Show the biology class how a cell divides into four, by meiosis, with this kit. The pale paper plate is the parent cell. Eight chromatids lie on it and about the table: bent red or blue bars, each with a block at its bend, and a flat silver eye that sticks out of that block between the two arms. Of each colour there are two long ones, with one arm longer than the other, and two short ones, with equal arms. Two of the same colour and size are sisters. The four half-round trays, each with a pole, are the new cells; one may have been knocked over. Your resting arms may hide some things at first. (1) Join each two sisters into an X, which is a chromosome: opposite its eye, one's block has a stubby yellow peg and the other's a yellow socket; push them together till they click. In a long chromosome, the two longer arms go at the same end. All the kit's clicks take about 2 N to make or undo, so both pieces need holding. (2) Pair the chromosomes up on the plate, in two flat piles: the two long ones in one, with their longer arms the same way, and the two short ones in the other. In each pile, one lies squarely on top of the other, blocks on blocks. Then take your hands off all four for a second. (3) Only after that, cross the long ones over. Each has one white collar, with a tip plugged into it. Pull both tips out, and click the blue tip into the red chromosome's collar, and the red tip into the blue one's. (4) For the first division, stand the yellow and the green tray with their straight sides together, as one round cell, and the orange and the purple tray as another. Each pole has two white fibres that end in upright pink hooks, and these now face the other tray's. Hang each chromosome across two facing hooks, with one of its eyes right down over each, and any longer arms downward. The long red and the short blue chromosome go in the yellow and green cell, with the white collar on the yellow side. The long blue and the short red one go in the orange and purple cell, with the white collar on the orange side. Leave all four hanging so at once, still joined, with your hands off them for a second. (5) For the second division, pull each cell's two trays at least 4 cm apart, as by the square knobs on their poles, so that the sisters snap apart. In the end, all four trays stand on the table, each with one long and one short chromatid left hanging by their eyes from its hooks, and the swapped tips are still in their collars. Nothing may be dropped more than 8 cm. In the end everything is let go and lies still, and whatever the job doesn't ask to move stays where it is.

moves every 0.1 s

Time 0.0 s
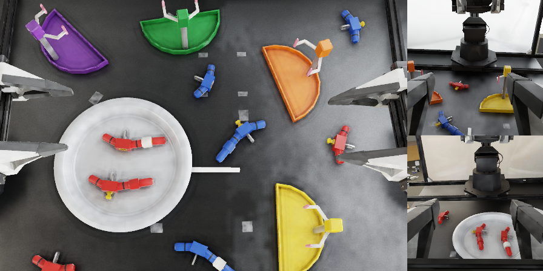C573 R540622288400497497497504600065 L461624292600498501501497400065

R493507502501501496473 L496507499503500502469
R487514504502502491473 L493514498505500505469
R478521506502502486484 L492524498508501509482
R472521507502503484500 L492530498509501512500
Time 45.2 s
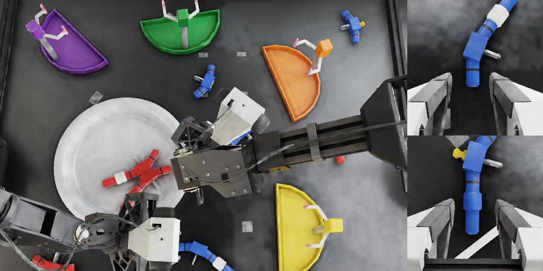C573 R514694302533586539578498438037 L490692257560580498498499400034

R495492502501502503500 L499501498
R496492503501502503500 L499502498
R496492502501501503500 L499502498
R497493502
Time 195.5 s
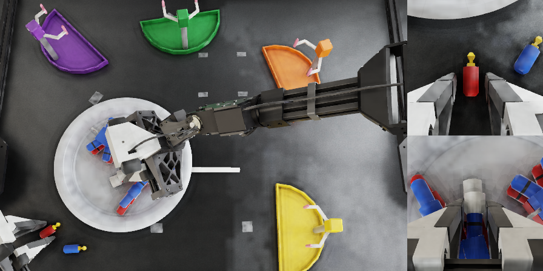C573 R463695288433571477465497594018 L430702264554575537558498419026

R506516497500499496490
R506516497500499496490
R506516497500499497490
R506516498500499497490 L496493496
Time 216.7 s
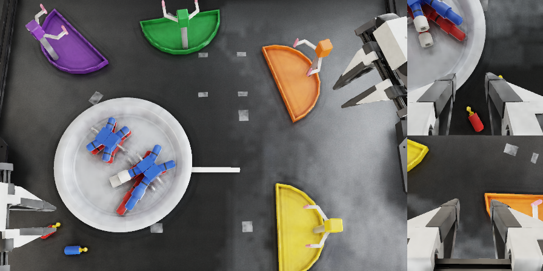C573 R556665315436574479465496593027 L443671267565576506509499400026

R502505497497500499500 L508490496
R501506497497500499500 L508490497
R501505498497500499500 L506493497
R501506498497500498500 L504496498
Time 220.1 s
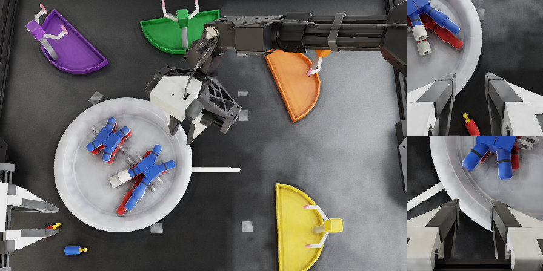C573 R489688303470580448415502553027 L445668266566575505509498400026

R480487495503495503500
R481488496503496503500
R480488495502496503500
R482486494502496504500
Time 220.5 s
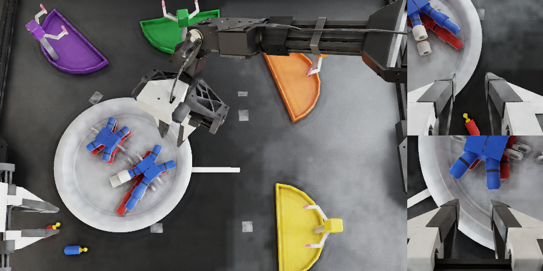C573 R485690303473581448413502549027 L445668266566575505509498400026

R486486496502497504500
R487485496502497504500
R486485496502497504500
R485484495502497504500
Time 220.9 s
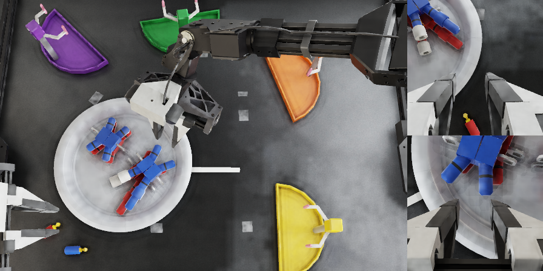C573 R482691302474581447412502547027 L445668266566575505509498400026

R485484495502497503500
R487484495502498503500
R490483496502498504500
R492482497502498504500
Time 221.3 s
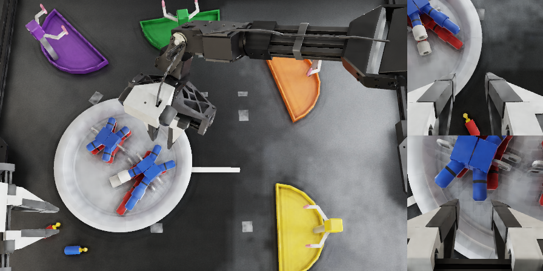C573 R481691302475581447411503546027 L445668266566575505509498400026

R492482497502499504500
R492483496502499504500
R493482496502499504500
R494483497502499504500
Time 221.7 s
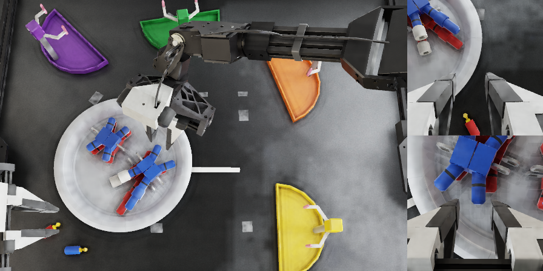C573 R480690301475581447411502545027 L445668266566575505509498400026

R495485499501500503500
R496487501501500503500
R498494501
R500497501
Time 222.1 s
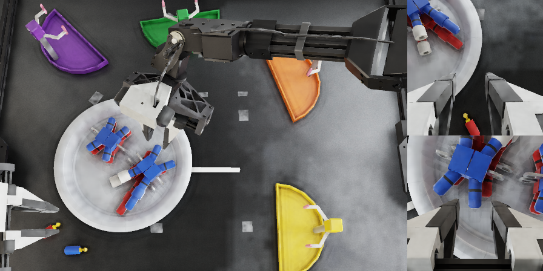C573 R479687301473581448411499545027 L445668266566575505509498400026

hold
hold
hold
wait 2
R500505497500501500500
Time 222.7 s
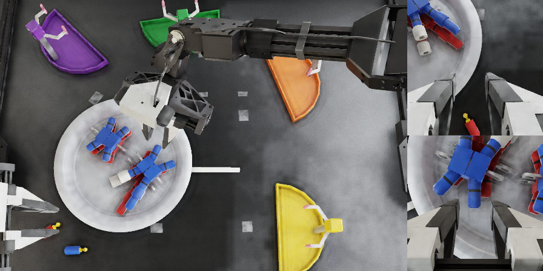C573 R479687301473581448411499545027 L445668266566575505509498400026

R498509493500502499500
R499508493
R501507494
R502507496
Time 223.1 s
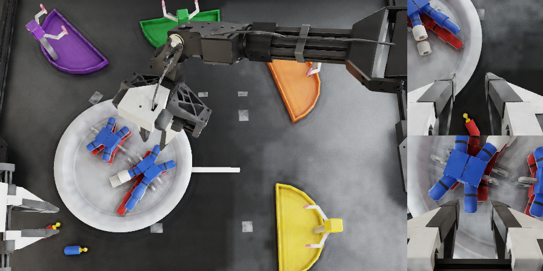C573 R478687300471581449411497546027 L445668266566575505509498400026

R503507497
R502509496
R502514496
R502515495
R502518495
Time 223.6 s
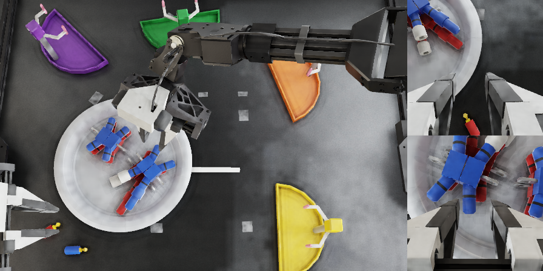C573 R477688300471581450412497547027 L445668266566575505509498400026

R502519494
R503520495
R503518494
R502516495
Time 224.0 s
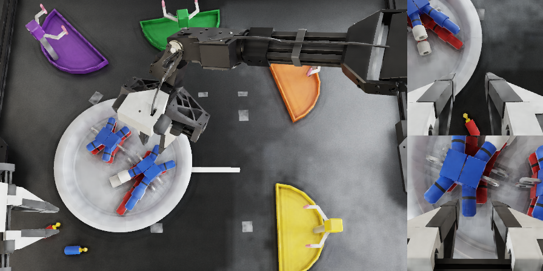C573 R477691300471581450412497547027 L445668266566575505509498400026

R503516495
R503514496
R503513496
R503512497
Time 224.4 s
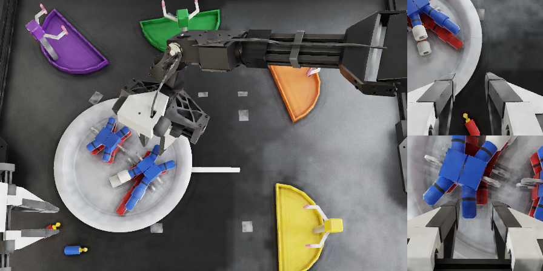C573 R477692299471581449412498547027 L445668266566575505509498400026

R504511496
R503510497
R504510497499499498491
R503509497499499499491
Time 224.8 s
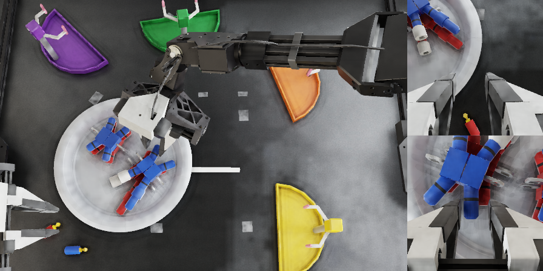C573 R477693299472581449411498546022 L445668266566575505509498400026

R502506498500500499495
R501503498
hold
hold
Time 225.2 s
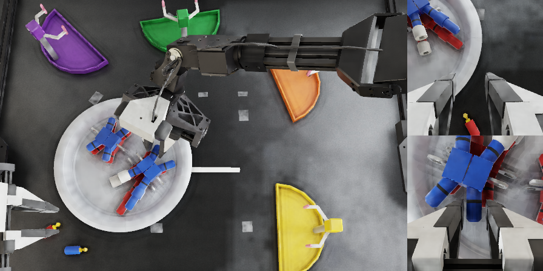C573 R477694298472581449411499546019 L445668266566575505509498400026

R501501502500500500481
R500500501500500500481
R501501501500500500487
R500500501500500500487
R500500501500500500487
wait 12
R500492500
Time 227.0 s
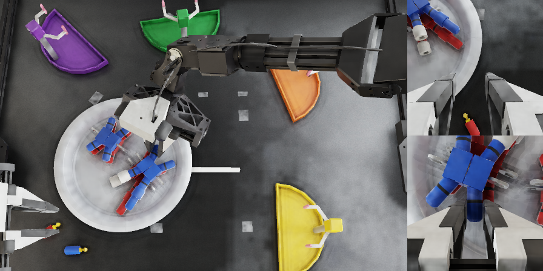C573 R478694298472581449411499546013 L445668266566575505509498400026

R500484500
R502478495500502500490
R502475490501503501490
R500479489501502503490
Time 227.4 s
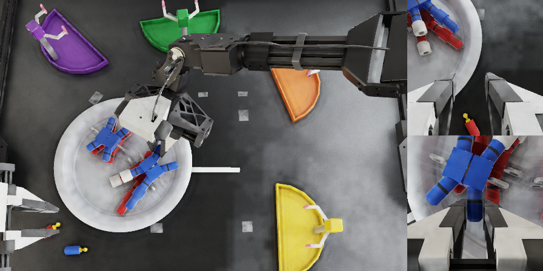C573 R479692297473582450412501548013 L445668266566575505509498400026

R499488490501501503490
R499493492
R499493495
R498489497
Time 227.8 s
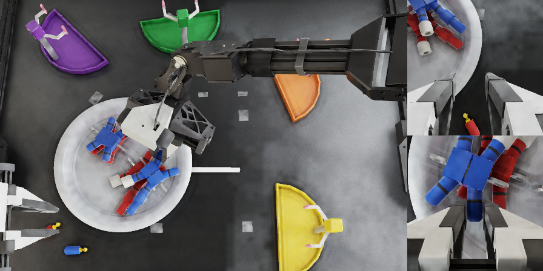C573 R480693295473583450413501549013 L445668266566575505509498400026

R498488497
R497487498
R497487498
R497487498
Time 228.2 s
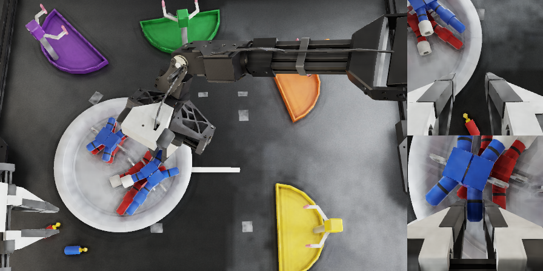C573 R479692295472582450413500549014 L445668266566575505509498400026

R498489498
R499494497
R499497499
hold
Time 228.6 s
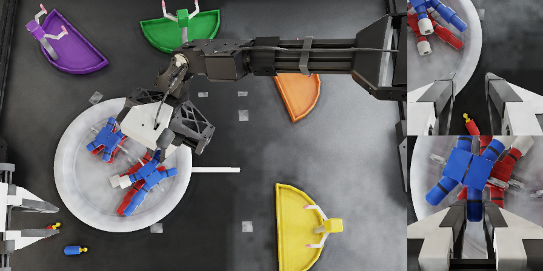C573 R479690295471582450413499549013 L445668266566575505509498400026

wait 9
R495501503
R490500507
R491502506500500499490
R492508507
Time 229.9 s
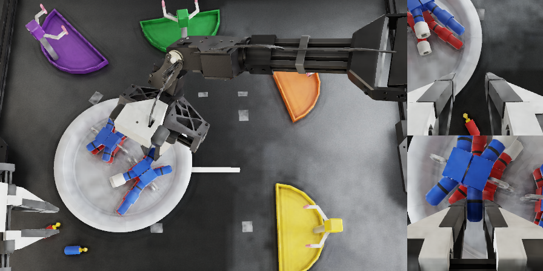C573 R476688295470582450412498548013 L445668266566575505509498400026

R492509507
R492508508
R494507508
R497508507
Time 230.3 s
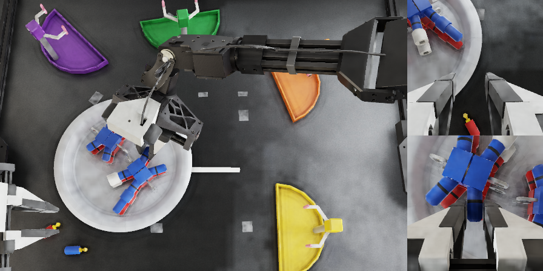C573 R474689296471582450412498547013 L445668266566575505509498400026

R500510506
R501511505
R501513505
R501514505
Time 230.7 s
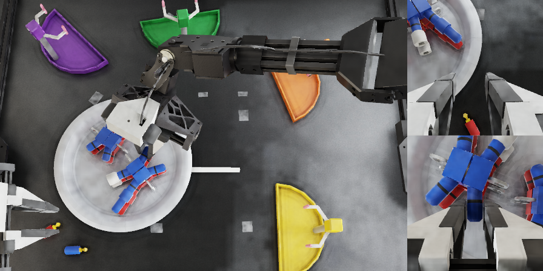C573 R474689296471582450412498548013 L445668266566575505509498400026

R502515504
R502513504
R503512504
R503511504
R503511504
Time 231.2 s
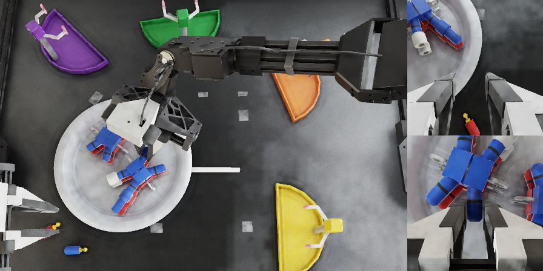C573 R473691296471582450412498548013 L445668266566575505509498400026

R503510504
R502508504
R502505503
R501503502
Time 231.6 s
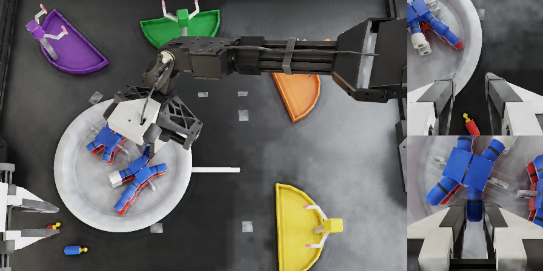C573 R474693297472582450413499549013 L445668266566575505509498400026

hold
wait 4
L499503498
R500501500 L499506497
R500501499500500499514 L497511496
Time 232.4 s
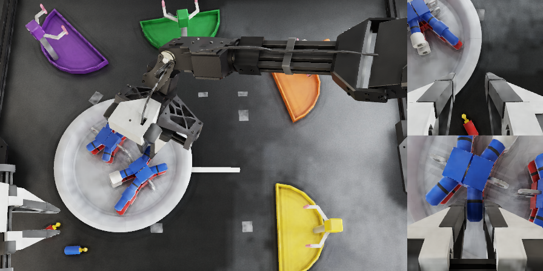C573 R474693297472582450413499549014 L445669265566575505510498401026

R499501500500500499511 L496514496
R499499500501500500508 L494518496
R498498500 L494520495
R499490502 L493523494
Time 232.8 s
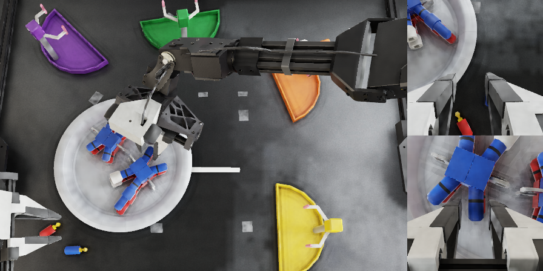C573 R475694297473582450413500549023 L444674263566575505511497401026

R501481503 L492525493502501502500
R501471505500503502513 L492526493
R499460507499507503513 L492526494
R495459503498513504508 L492524495
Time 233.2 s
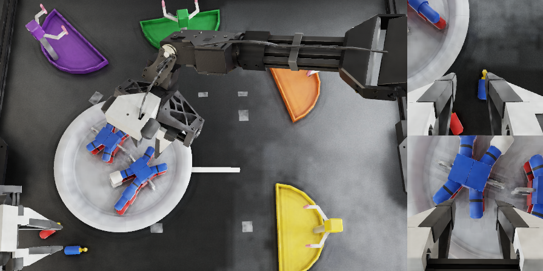C573 R474687298470582451415501553035 L443682260565576505511497401026

R492465498498518505500 L492523496
R485476490497520505500 L493521497
R481482483497520505500 L493519498
R480492477497520505500 L494517499
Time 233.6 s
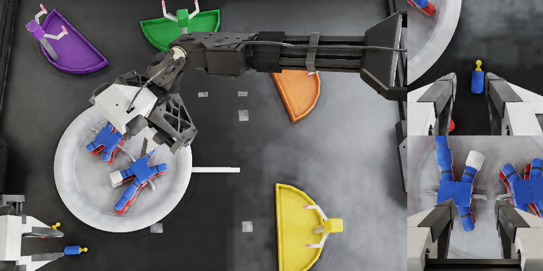C573 R469681296455579458432500573036 L441688257565576505511497401026

R481497477498518505500 L494515500
R487498485499512504500 L495510501
R492500490499510504500 L495508502
R494503493498511503500 L495507503
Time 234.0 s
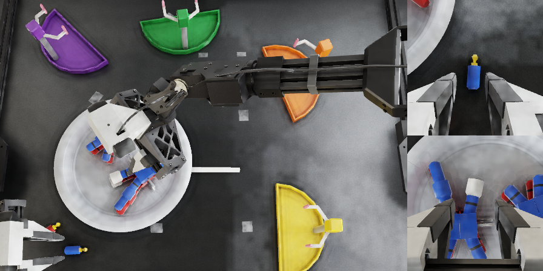C573 R465684291446577465444499583036 L441692256565576505510498401026

R494503495499511503500 L495507503
R494501494499508503500 L496506503
R497498494500504502500 L496505504
R499500495499504502500 L496504504
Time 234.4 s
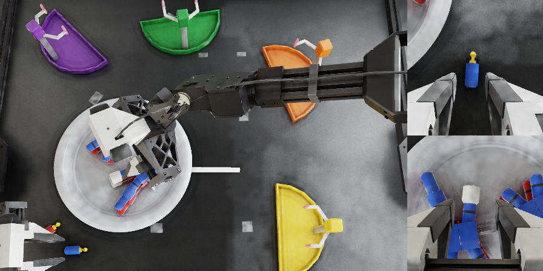C573 R463685290441575469453499588036 L440693256565576505510498401026

R499503497499505502500 L496505504
R498504497500506502500 L495505504
R498504495500506501500 L496505504
R499502495500504501500 L496504504
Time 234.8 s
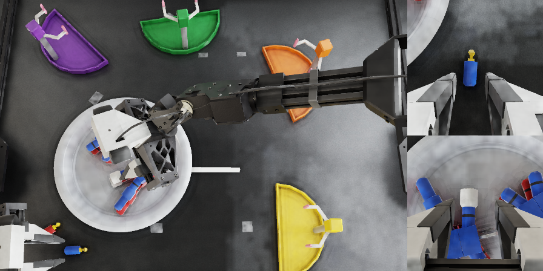C573 R462687290438574473459499591036 L440694255565576505510498401026

R501502496 L496503505
R502502497 L496502504
R502501498 L496502505
L496502505
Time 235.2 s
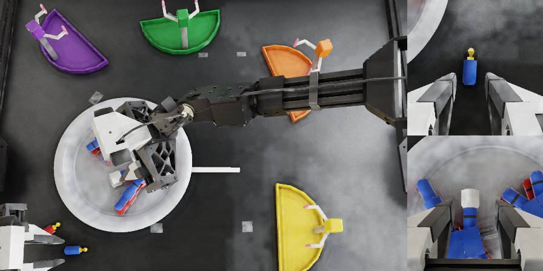C573 R462687289437573474460499592036 L440694255565576505510498400026

R501500497 L498501504
R501499497 L499501503
R501499498
hold
